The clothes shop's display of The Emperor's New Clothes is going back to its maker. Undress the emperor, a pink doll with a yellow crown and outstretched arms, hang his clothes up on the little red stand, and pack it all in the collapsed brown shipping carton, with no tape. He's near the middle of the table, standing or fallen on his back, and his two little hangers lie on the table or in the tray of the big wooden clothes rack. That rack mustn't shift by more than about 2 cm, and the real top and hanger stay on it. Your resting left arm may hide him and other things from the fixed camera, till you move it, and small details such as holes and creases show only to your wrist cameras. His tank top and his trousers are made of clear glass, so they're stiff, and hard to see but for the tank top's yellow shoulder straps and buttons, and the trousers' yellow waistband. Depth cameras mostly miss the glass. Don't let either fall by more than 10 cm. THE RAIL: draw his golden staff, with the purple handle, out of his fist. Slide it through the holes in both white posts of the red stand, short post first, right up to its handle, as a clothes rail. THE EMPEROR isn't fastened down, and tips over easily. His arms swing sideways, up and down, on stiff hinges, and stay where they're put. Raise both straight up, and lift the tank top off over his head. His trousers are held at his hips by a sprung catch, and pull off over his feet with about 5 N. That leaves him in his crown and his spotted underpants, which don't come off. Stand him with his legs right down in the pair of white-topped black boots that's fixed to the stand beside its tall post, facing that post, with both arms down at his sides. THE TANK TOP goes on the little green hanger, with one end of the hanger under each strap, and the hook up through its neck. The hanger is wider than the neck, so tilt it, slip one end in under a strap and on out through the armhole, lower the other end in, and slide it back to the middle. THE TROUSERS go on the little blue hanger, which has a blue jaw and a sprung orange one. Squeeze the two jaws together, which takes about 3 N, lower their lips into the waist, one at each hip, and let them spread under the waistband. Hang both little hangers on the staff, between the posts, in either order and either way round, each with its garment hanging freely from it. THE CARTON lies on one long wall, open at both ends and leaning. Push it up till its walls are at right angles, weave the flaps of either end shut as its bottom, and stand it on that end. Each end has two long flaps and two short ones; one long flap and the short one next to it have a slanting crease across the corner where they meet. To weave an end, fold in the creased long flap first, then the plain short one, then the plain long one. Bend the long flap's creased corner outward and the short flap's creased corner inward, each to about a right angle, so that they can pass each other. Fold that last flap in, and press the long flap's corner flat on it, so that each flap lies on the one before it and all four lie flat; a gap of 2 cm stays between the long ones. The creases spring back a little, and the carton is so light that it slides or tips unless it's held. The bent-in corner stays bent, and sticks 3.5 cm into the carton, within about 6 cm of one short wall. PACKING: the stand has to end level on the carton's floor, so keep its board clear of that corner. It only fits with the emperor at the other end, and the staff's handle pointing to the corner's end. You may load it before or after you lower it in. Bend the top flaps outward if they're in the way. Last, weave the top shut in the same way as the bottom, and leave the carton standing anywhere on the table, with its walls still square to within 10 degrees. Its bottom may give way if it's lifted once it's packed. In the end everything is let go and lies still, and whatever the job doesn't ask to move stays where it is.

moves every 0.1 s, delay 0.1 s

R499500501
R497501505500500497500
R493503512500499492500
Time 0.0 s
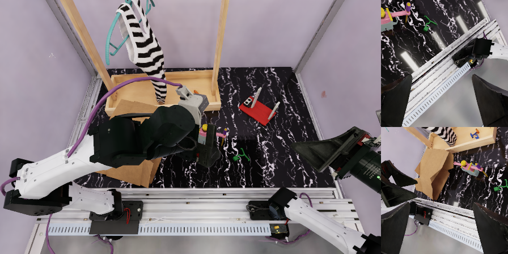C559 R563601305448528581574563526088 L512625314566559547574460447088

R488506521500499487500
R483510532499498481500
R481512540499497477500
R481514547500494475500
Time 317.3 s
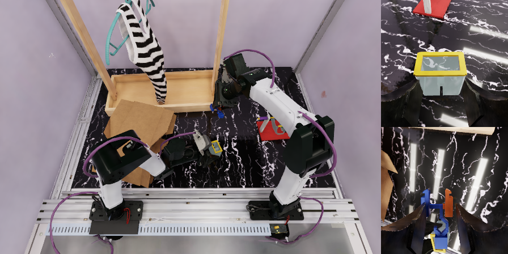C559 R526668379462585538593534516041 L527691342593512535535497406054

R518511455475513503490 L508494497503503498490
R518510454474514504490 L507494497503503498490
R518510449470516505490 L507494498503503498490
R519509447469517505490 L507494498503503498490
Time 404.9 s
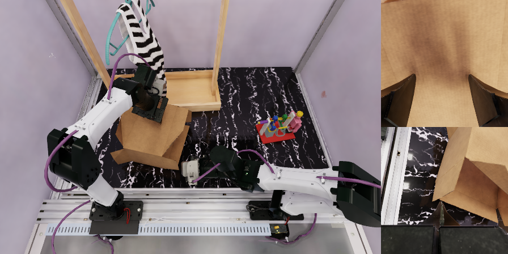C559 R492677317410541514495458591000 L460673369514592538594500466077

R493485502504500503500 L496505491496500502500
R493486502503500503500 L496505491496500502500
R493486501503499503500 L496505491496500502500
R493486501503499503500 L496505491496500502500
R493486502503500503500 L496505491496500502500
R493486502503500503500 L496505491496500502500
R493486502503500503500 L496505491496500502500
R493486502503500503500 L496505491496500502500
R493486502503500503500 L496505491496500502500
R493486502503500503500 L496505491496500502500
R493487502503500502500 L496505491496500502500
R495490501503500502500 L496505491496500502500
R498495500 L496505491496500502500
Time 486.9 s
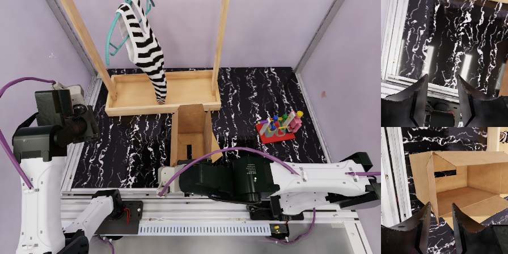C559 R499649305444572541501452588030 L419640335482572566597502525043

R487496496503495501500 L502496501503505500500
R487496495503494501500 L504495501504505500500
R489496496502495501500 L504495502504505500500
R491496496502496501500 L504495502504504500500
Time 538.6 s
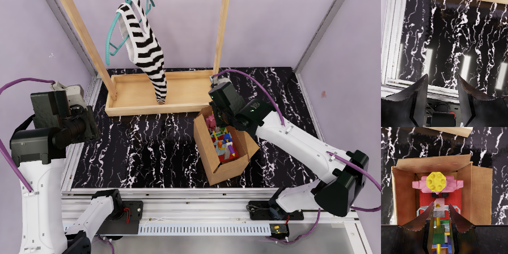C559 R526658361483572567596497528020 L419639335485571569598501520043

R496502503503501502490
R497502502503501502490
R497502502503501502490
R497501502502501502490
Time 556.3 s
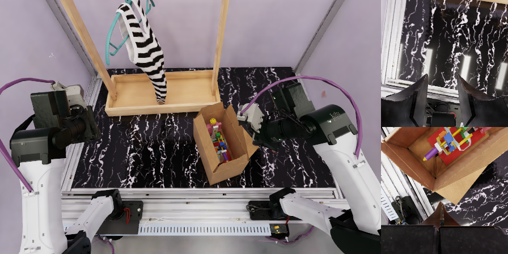C559 R550647326451584523536496593000 L419639335485571569598501520043

R504508480494489500500
R504508481494490500500
R502507483494492501500
R500506485494494501500
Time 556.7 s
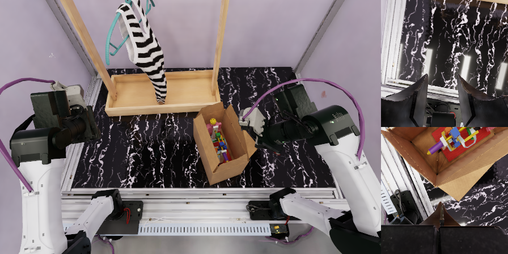C559 R552648324451585519529496596000 L419639335485571569598501520043

R499506487494495502500
R498506488494496502500
R498505488494496502500
R498505489494497502500
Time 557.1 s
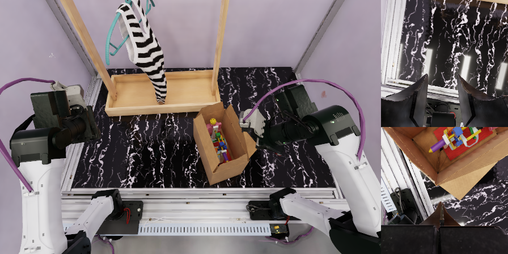C559 R553648323451586517528496596000 L419639335485571569598501520043

R498505489494497502500
R498505489495497502500
R498505489495497502500
R498505489495497502500
R498505489495497502500
R498505489495497502500
R499505490495497502500
R499505492496498501500
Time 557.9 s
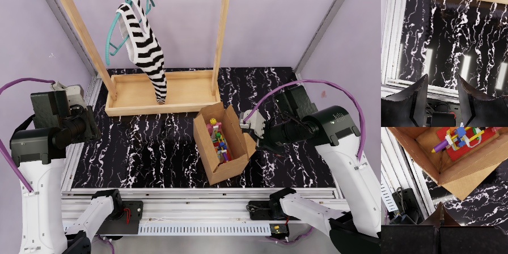C559 R552648322450585516527498596000 L419639335485571569598501520043

R500503496497499501500
R499502498
R500501498
R500501498
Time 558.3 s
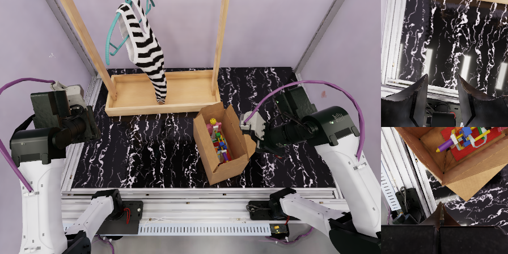C559 R552649321449585513525500597000 L419639335485571569598501520043

hold
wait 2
R499507501
R498513502
R493518499
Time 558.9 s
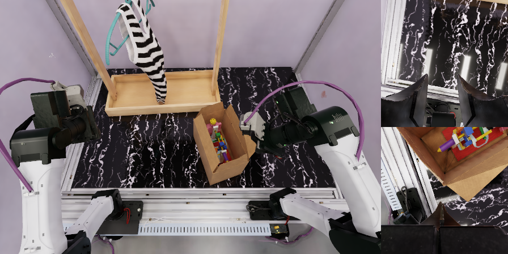C559 R552650320449585511525502597000 L419639335485571569598501520043

R488518498
R484515497504500501500
R484513497504502501500
R488509501504504500500
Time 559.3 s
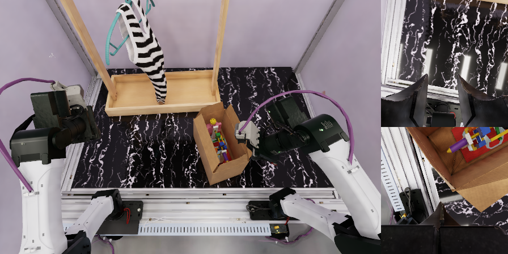C559 R550656316449586507521504598000 L419639335485571569598501520043

R491507504503505500500
R494503508503506500500
R496502509503505500500
R496500513503504500500
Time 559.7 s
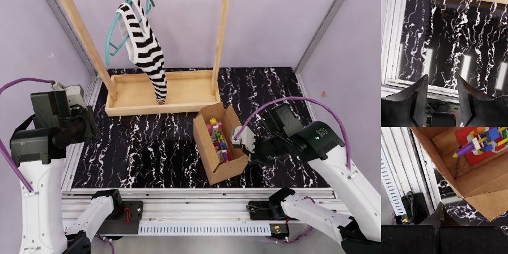C559 R548659314449585508522504598000 L419639335485571569598501520043

R495500516503503499500
R493501520503503499500
R492501524503503499500
R490502525504503500500
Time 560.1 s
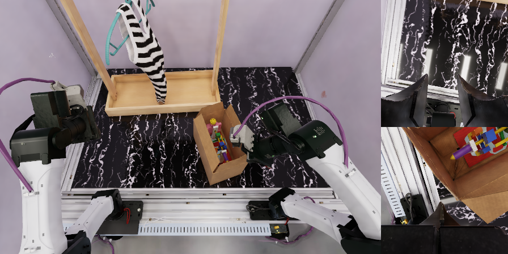C559 R547659316449586508522504597000 L419639335485571569598501520043

R488502525504503500500
R487503524505503501500
R487505523505502501500
R486507520505503500500
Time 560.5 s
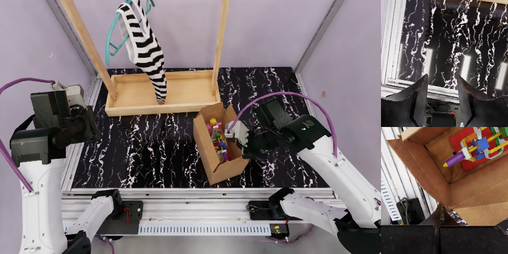C559 R544661320449586507523505597000 L419639335485571569598501520043

R485510517504503500500
R485510513504503500500
R486510511504503500500
R489509510503503500500
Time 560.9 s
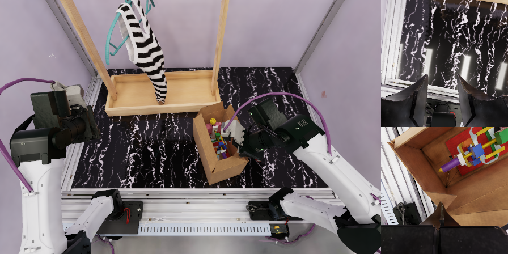C559 R541663322449586509523503597000 L419639335485571569598501520043

R491508509502503500500
R498501510
R503495511
R509488515
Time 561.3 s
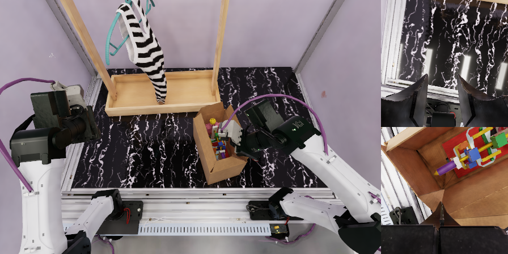C559 R540664324449586511524502597000 L419639335485571569598501520043

R513480518
R511477516
R507481511502497501500
R503489504501497500500
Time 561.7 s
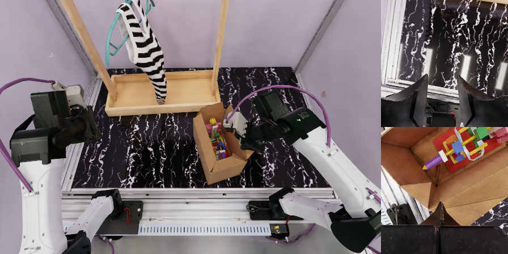C559 R544661328450586513528502596000 L419639335485571569598501520043

R500493502
R499494502
R498494503
R498493504
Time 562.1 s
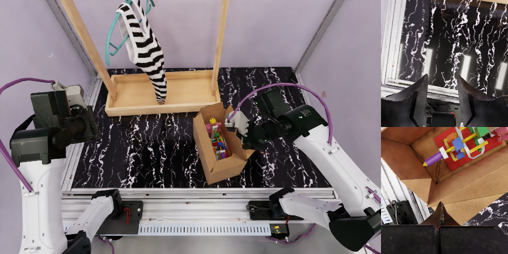C559 R545660328450586511526503597000 L419639335485571569598501520043

R497493505
R497493505
R497493505
R497493505
R497493505
R498494504
R499497502
